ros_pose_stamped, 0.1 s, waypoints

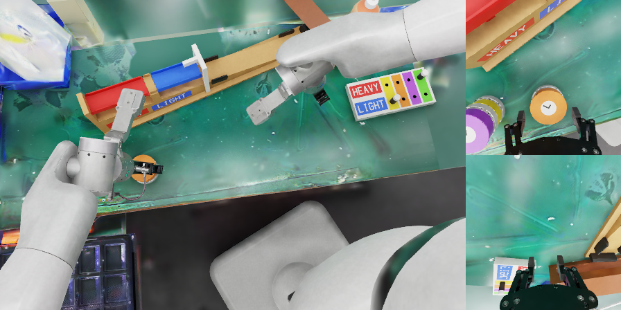R 395 -222 73, 6 -33 -94, 100 1 6, 34. L 452 205 68, 16 -13 -98, -64 -77 0, 71. Camera 192 124 948, 19 -12 -97, -53 -85 0
right_pose: {position: {x: 0.3949, y: -0.2220, z: 0.0731}, orientation: {x: 0.698, y: 0.695, z: -0.098, w: 0.140}}
right_gripper: {position: 0.0338}
left_pose: {position: {x: 0.4520, y: 0.2046, z: 0.0682}, orientation: {x: 0.935, y: -0.339, z: 0.097, w: 0.036}}
left_gripper: {position: 0.0706}

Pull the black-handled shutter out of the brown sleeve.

right_pose: {position: {x: 0.4033, y: -0.2273, z: 0.0881}, orientation: {x: 0.753, y: 0.641, z: -0.069, w: 0.128}}
right_gripper: {position: 0.0340}
left_pose: {position: {x: 0.4519, y: 0.2053, z: 0.0689}, orientation: {x: 0.935, y: -0.339, z: 0.098, w: 0.037}}
